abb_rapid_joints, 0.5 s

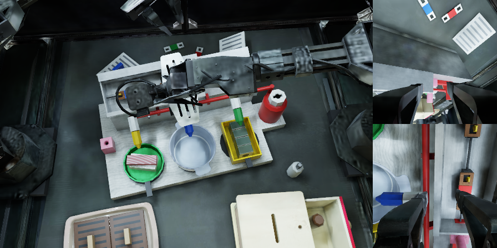R joints -3 21 -13 -20 67 -10, 86 41 164, 33 23 -91, 90 21 38, 34. L joints 43 21 -21 -29 79 -81, 250 31 225, -25 -44 -86, 61 -77 21, 32. Camera -283 18 805, 42 0 -91, -5 -100 -2
T_ROB_R: MoveAbsJ [-2.6,21.3,-13.0,-20.4,67.2,-9.7], vmax, fine, tool0;
T_ROB_R: g_MoveTo 34.0;
T_ROB_L: MoveAbsJ [42.7,21.3,-21.0,-28.7,79.4,-81.3], vmax, fine, tool0;
T_ROB_L: g_MoveTo 32.2;

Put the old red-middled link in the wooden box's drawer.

T_ROB_R: MoveAbsJ [-6.3,19.5,-14.5,-23.0,68.5,-10.2], vmax, fine, tool0;
T_ROB_L: g_MoveTo 32.6;
